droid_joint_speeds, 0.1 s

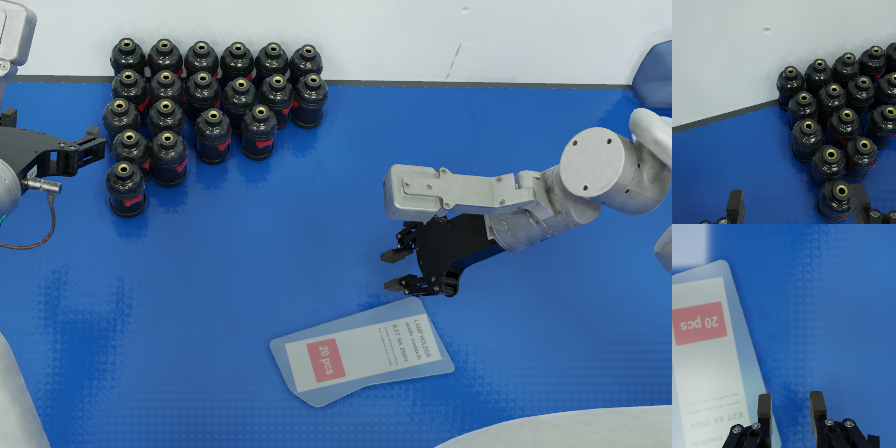R joints 29 33 -48 -100 -8 36 63, 369 -8 75, 5 56 -83, 100 4 9, 24. L joints 1 10 -25 -115 22 53 -58, 463 333 177, 78 -20 -59, -24 -97 2, 71. Camera -1 203 857, 47 -17 -87, -8 -99 15

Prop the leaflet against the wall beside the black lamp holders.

[0.34, -0.32, -0.43, 0.39, -0.14, -0.17, 0.34, 0.67, 0.00, 0.00, 0.00, 0.00, 0.00, 0.00, 0.00, 0.00]
